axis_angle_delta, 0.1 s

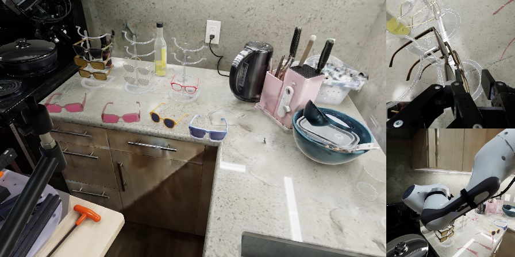R 665 224 222, 22 -65 -73, -91 13 -39, 30. Camera -165 -603 613, 75 22 -63, 32 -95 5

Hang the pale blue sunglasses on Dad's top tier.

position: -2.1 -4.3 -0.2; rotation: 0.62 -0.37 -0.69 8.2; gripper: 3.0
